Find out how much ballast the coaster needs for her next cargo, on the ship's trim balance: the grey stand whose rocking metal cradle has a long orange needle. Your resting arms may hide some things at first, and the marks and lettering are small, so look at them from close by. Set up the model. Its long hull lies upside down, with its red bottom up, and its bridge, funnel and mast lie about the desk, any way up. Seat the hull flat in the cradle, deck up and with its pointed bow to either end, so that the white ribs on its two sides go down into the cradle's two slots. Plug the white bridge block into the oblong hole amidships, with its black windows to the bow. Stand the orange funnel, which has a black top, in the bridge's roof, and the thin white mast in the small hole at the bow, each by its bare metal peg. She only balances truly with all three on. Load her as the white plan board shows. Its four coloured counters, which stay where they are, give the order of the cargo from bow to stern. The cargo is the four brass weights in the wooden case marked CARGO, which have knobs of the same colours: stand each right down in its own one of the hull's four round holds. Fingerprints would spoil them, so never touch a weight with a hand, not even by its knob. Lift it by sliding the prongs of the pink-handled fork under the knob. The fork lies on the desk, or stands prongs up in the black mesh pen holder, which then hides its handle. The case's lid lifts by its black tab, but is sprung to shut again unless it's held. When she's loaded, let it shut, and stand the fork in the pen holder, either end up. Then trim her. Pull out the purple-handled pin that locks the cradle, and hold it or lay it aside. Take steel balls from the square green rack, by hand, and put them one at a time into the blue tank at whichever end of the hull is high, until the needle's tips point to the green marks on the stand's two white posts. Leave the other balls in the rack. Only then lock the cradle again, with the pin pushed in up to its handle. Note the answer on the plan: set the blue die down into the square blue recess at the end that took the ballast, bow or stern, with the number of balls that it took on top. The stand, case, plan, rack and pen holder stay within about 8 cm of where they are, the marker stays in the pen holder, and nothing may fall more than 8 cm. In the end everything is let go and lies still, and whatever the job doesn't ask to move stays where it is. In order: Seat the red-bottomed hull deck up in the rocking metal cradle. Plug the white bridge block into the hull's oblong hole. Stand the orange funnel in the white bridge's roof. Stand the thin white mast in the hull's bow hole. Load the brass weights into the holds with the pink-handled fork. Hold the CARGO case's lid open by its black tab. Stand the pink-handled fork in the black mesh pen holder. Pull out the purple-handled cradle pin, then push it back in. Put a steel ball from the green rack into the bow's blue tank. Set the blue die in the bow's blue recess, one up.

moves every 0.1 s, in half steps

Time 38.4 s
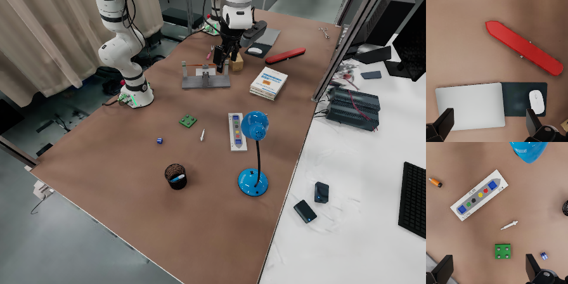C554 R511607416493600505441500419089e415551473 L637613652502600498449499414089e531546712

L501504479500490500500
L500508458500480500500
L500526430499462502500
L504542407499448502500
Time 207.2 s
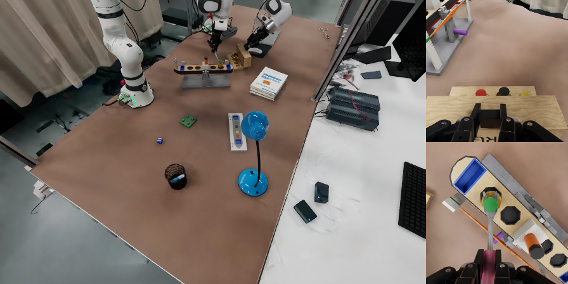C554 R501660544484598514432500426018e407547498 L558683596423563486482499598027e571574699

R502526501
R503530502
R503530502504500498490
R505532503505500499490
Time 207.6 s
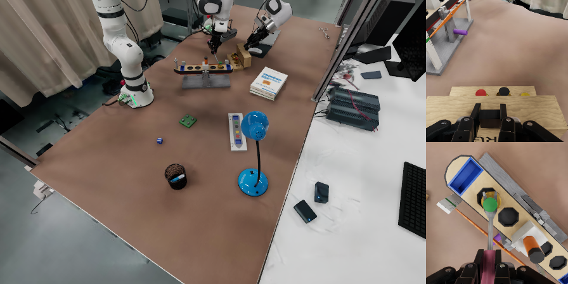C554 R500662543483598513433498426018e408547499 L558683596423563486482499598027e571574699

R505532503507500500490
R507528504508500498490
R507524504508500498490
R508520502508500498490
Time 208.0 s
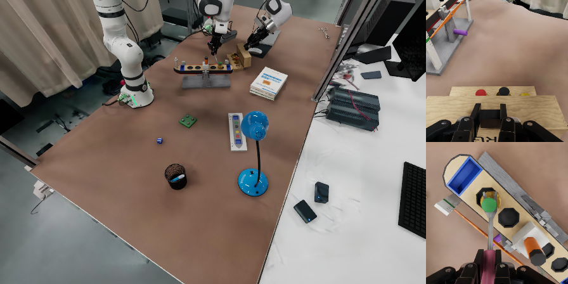C554 R500664543482598513432497427018e408548500 L558683596423563486482499598027e571574699

R506518501508500498490
R506516501508500498490
R506516501508500498490
R506516501508498498490
R506516501508498498490
R506516501508498498490
R506516501508500498490
R506516501508500498490
R505516499507500497490
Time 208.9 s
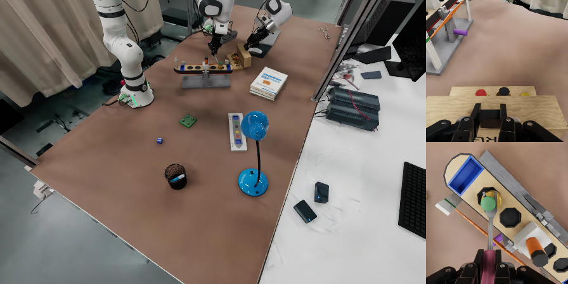C554 R501664544482597514432498427018e409548500 L558683596423563486482499598027e571574699

R503514499
R503514499
R501512498
R501512498
R501512498
R501512498
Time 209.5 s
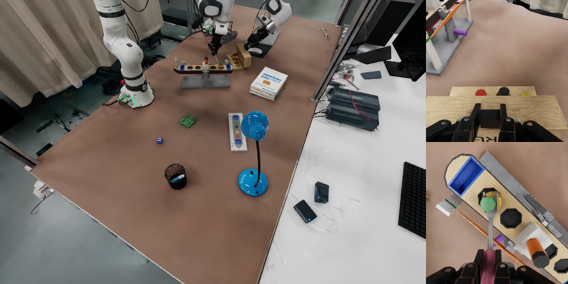C554 R501665544482597515432499427018e409548500 L558683596423563486482499598027e571574699

R501512498
R501510498
R499508497
R497508498
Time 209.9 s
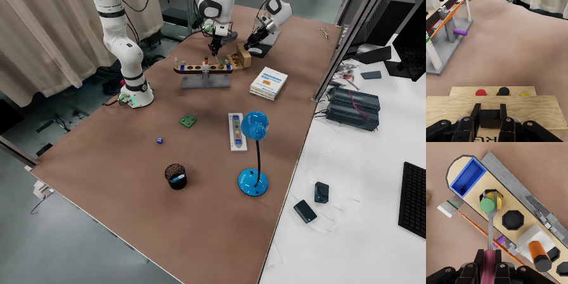C554 R501665544483597516432501427018e409548500 L558683596423563486482499598027e571574699

R496506500
R496504500
R496504500
R496504500
R496504500
R496504500
R496504500
R496504500
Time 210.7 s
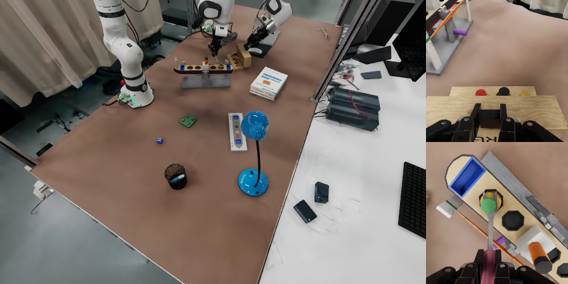C554 R501666544483597516432501427018e409548500 L558683596423563486482499598027e571574699

hold
R502496501
R502494501
R502494501
R495494509
R488494516
R481494521
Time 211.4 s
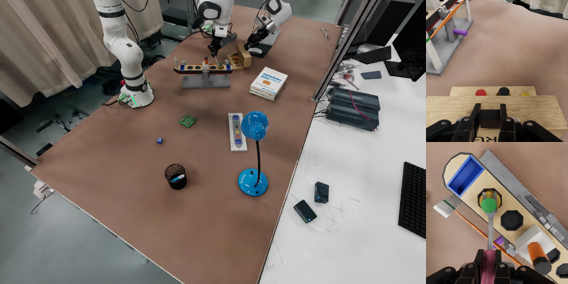C554 R500667544483597516432501427018e409548500 L558683596423563486482499598027e571574699

R475494527
R470494531
R469494533
R468494534
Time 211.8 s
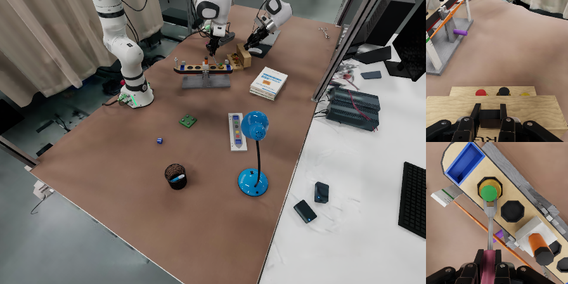C554 R498667546482597517433501425018e408548500 L558683596423563486482499598027e571574699

R466492533
R465492535
R464490537
R476490551498494499490
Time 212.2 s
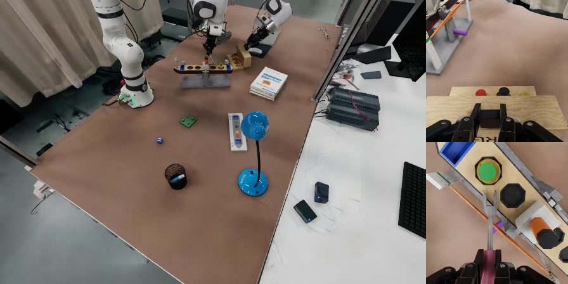C554 R493668551482597517433500425018e406547499 L558683596423563486482499598027e571574699

R489488566499484497490
R517494585499458497490
R544502598499434497490
R572520599498416499490
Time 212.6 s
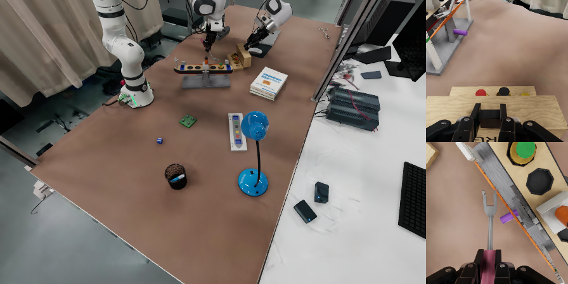C554 R492667562481597514451503413018e408549504 L558683596423563486482499598027e571574699

R590538595495406501490
R605558586493406503490
R614570582493410503490
R612574569493426503490
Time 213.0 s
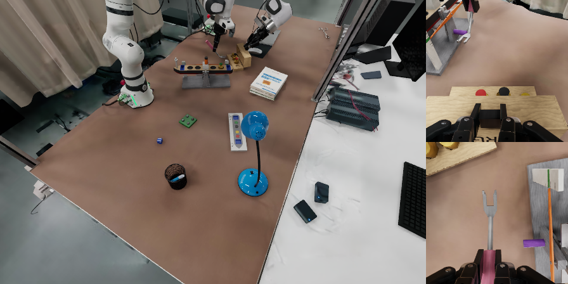C554 R503676573478597504494503400018e421558519 L558683596423563486482499598027e571574699

R607572559493438503490
R592560545493456503490e592602557
R578546537493468503490e579590540
R561528527495478501490
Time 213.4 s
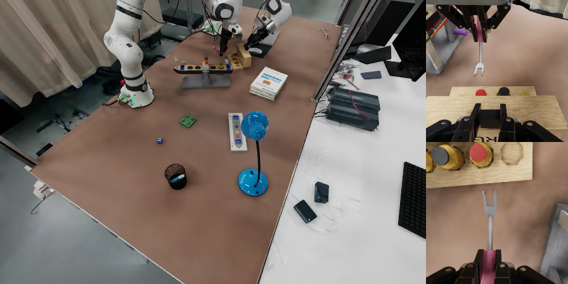C554 R513686579477597499515502401018e432570528 L558683596423563486482499598027e571574699

R549514520495486501490
R534500513496490500490
R524490510496494500490
R518484506496494500490
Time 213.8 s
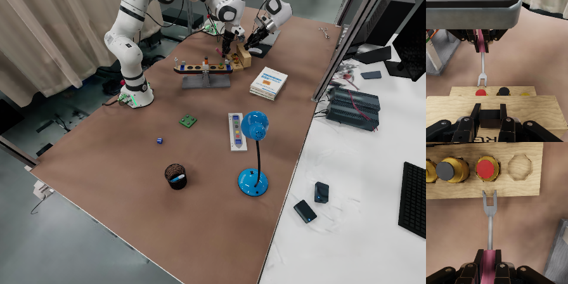C554 R517690581477597498519502402018e436575530 L558683596423563486482499598027e571574699

R512482503495496501490
R511484502495496501490
R511486502495496501490
R510486503496496500490
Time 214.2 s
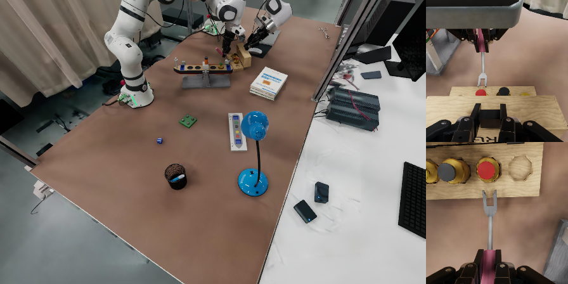C554 R518690581476597498519503402018e437576530 L558683596423563486482499598027e571574699

R508486502496496500490
R508486502496496500490
R509486501496496500490
R509486501496496500490
R509486501496496500490
R509486501496496500490
R508486502496496500490
R508488502
